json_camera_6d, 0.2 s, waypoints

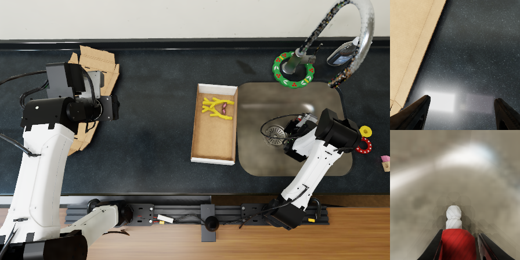R 497 -41 1008, 38 -54 75, 88 45 -13, 30. L -267 -71 632, 0 -17 99, 100 -1 -1, 61. Camera 780, -1 -26 -96
{"right": {"position": [0.497, -0.041, 1.008], "rotation": [0.269, -0.714, -0.647, 0.883, 0.451, -0.131], "gripper": 0.030}, "left": {"position": [-0.267, -0.071, 0.632], "rotation": [-0.008, -0.986, -0.168, 1.000, -0.007, -0.005], "gripper": 0.061}}

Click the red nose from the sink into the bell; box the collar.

{"right": {"position": [0.499, -0.049, 0.993], "rotation": [0.298, -0.706, -0.643, 0.874, 0.472, -0.113], "gripper": 0.023}, "left": {"position": [-0.267, -0.071, 0.632], "rotation": [-0.007, -0.986, -0.166, 1.000, -0.006, -0.005], "gripper": 0.061}}
